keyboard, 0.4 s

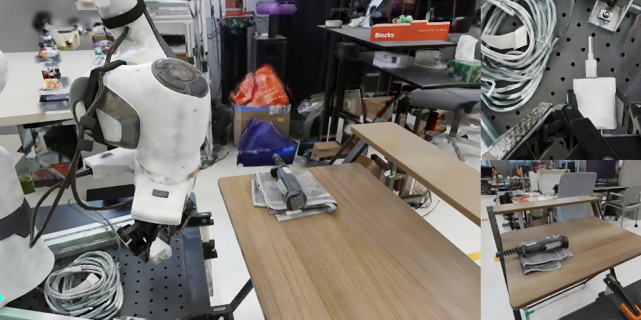R -152 425 505, -24 94 23, 69 0 73, 39. Camera 497, 0 44 90, 100 0 0

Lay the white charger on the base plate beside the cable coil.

> a8 f31 s1 x39
